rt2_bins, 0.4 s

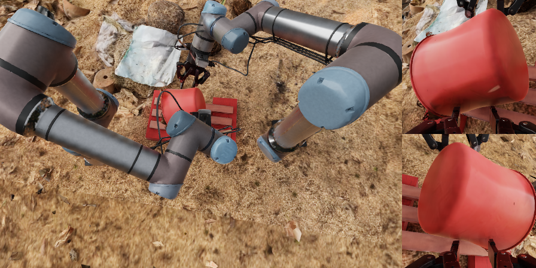R 195 14 152, -46 39 -80, 16 92 36, 42. L 25 22 149, 51 34 -79, 7 -93 -36, 43. Camera -243 -12 978, 27 -2 -96, -9 -100 -1

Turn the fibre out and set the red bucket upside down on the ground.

0 132 150 133 55 132 128 134 133 149 133 56 133 127 133
